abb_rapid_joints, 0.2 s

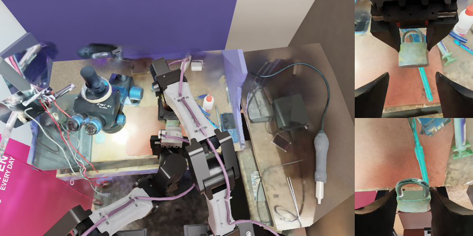R joints 18 119 103 -67 4 23, 380 -48 97, 15 -2 -99, -9 -100 1, 42. L joints -51 85 30 35 -42 -13, 317 -39 114, 96 -11 -25, -12 -99 -2, 66. Camera 39 -48 884, 41 -2 -91, -8 -100 -1
T_ROB_R: MoveAbsJ [17.9,119.1,103.4,-66.7,3.8,22.7], vmax, fine, tool0;
T_ROB_R: g_MoveTo 42.3;
T_ROB_L: MoveAbsJ [-50.6,85.1,29.6,35.2,-42.3,-12.8], vmax, fine, tool0;
T_ROB_L: g_MoveTo 65.7;

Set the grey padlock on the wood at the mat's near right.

T_ROB_R: g_MoveTo 0.0;
T_ROB_L: MoveAbsJ [-48.0,72.2,28.1,18.0,-40.2,-17.4], vmax, fine, tool0;
T_ROB_L: g_MoveTo 66.4;
